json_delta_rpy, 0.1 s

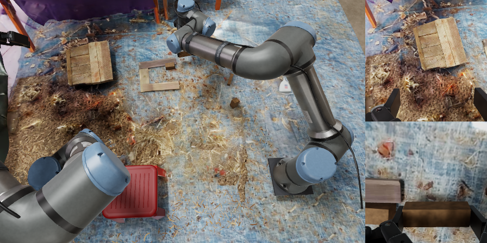R 677 -42 62, -1 -1 -100, 20 -98 0, 78. L 376 527 474, 49 1 -87, -2 -100 -2, 88. Camera -162 7 1031, 41 -2 -91, -4 -100 0

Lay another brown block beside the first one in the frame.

{"right": {"position": {"x": -15.5, "y": 20.0, "z": -2.6}, "rotation": {"roll": 0.0, "pitch": -0.1, "yaw": -1.6}, "grip": 0.43}}
